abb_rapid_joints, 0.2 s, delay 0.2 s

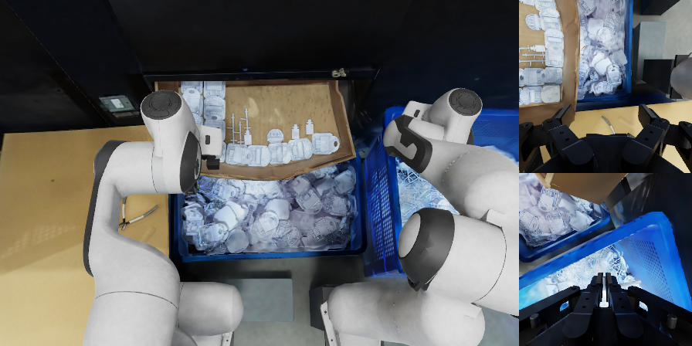R joints 0 -2 -23 -143 -3 152 -127, 471 -410 624, 17 -8 -98, 87 -45 18, 4. L joints 1 -41 0 -153 -1 111 45, 327 220 756, -1 -1 -100, -100 -1 1, 85. Camera 3 51 1622, 35 1 -94, 0 -100 -1
T_ROB_R: MoveAbsJ [0.2,-2.5,-22.6,-143.4,-3.2,151.6,-127.0], vmax, fine, tool0;
T_ROB_R: g_MoveTo 4.3;
T_ROB_L: MoveAbsJ [0.6,-41.3,-0.4,-153.1,-0.8,111.5,45.3], vmax, fine, tool0;
T_ROB_L: g_MoveTo 84.9;

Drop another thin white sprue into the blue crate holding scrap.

T_ROB_R: MoveAbsJ [-4.3,6.4,-24.9,-135.1,4.5,148.8,-132.7], vmax, fine, tool0;
T_ROB_R: g_MoveTo 2.0;
